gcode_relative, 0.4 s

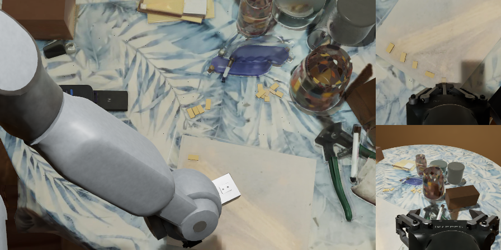R 306 -330 186, 80 23 -56, 28 -96 1, 102. L 239 39 14, -1 0 -100, -89 -46 0, 8. Camera 136 31 1041, 29 0 -96, 1 -100 0

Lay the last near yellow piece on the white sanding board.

T2 G91 G1 X0.0 Y0.0 Z0.0 A0.0 B0.0 C0.0 S25.0
